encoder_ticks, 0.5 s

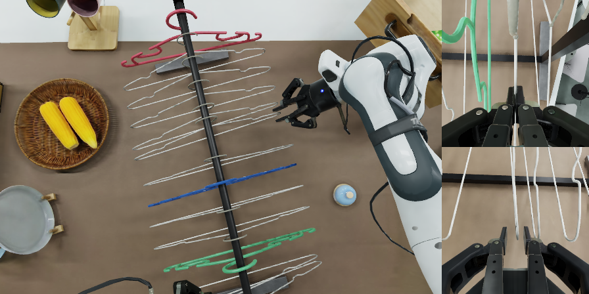R joints 15 37 -15 -79 52 100 -117, 675 -157 134, -14 66 -74, 97 24 3, 27. L joints -37 -39 -14 -148 -25 127 42, 253 38 249, 10 -39 -92, -97 -25 0, 4. Camera 467 2 874, 16 0 -99, -2 -100 0
2215,2471,1882,1146,2638,3187,717,27,1626,1605,1894,367,1759,3494,2521,4

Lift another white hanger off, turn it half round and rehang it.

2215,2471,1882,1146,2638,3187,717,0,1617,1663,1877,358,1722,3569,2541,0
